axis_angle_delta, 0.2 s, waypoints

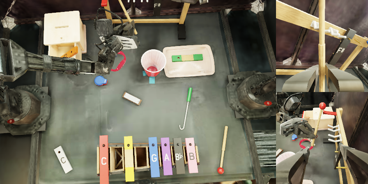R 301 -134 300, 0 94 -35, 100 0 1, 60. L 269 12 179, 87 -48 -13, -38 -82 43, 9. Camera -201 6 854, 28 0 -96, -6 -100 -1

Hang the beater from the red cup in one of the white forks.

right position: 0.0 0.0 0.0; rotation: -0.17 0.98 -0.07 0.1; gripper: 6.0
left position: 1.4 -0.2 -1.9; rotation: 0.66 -0.71 -0.23 12.0; gripper: 0.0
